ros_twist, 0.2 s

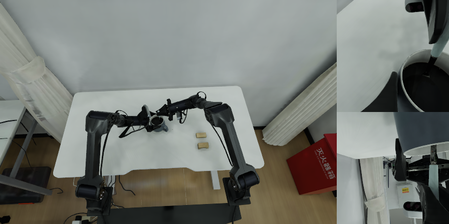R 427 31 143, -5 92 -38, -100 -2 10, 11. L 414 47 80, 23 -84 -49, -96 -27 2, 84. Camera -144 -4 1079, 52 -2 -85, -6 -100 -1

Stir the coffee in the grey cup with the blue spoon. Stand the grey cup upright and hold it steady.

right_twist: {linear: {x: 0.001, y: -0.002, z: 0.000}, angular: {x: 0.01, y: 0.00, z: -0.01}}
right_gripper: {position: 0.000}
left_twist: {linear: {x: 0.001, y: -0.002, z: -0.002}, angular: {x: -0.01, y: -0.01, z: -0.05}}
left_gripper: {position: 0.100}
